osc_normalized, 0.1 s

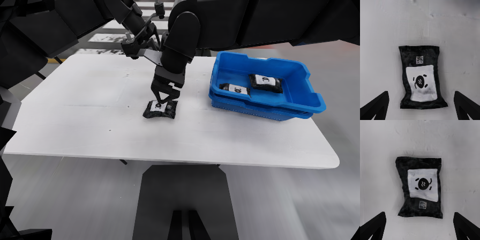R 446 78 110, 3 37 -93, 100 -8 0, 75. L 658 115 112, 0 -54 -84, -100 0 0, 73. Base. Camera 216 28 331, 50 0 -87, 0 -100 0

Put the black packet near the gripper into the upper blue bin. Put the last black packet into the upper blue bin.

[0.009, 0.018, -0.006, 0.000, -0.004, 0.004, -0.84, 0.016, 0.002, -0.001, 0.002, 0.003, 0.033, -0.85, 0.000, 0.000, 0.000]
